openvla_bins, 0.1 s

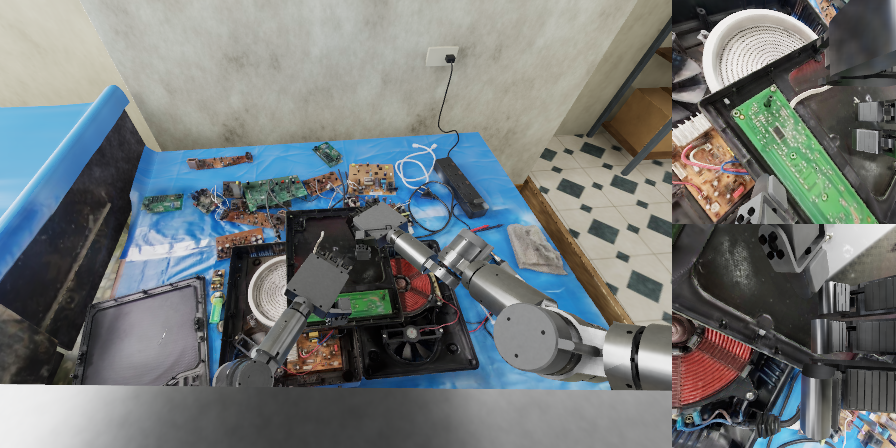R 78 61 882, -8 70 71, 1 71 -70, 0, tips -61 -84 119, -59 -90 114, -32 -96 99, -6 -90 64. L -15 172 760, 0 67 74, 2 -74 67, 89, tips -60 65 141, -78 164 130, -56 190 129, -11 105 33. Base. Camera 831, -1 -62 -78

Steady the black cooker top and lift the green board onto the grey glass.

128 129 129 128 128 128 0 128 128 128 128 128 128 128 128 128 128 128 128 128 129 129 128 128 128 183 128 128 128 128 128 128 128 128 128 128 128 128 128 128 128
